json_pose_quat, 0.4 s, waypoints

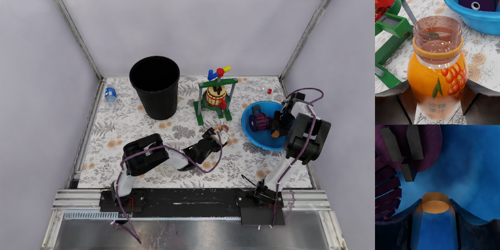R 324 -438 45, 21 -2 -98, -32 -95 -5, 39. L 287 -132 95, 77 -62 -15, -63 -72 -28, 53. Camera -177 8 961, 51 1 -86, 1 -100 -1
{"right": {"position": [0.324, -0.438, 0.045], "rotation": [0.009, -0.981, 0.164, -0.103], "gripper": 0.039}, "left": {"position": [0.287, -0.132, 0.095], "rotation": [0.125, 0.670, -0.353, 0.641], "gripper": 0.053}}

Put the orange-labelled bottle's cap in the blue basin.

{"right": {"position": [0.321, -0.445, 0.031], "rotation": [-0.012, -0.979, 0.180, -0.096], "gripper": 0.050}, "left": {"position": [0.293, -0.135, 0.078], "rotation": [0.091, 0.685, -0.155, 0.706], "gripper": 0.012}}
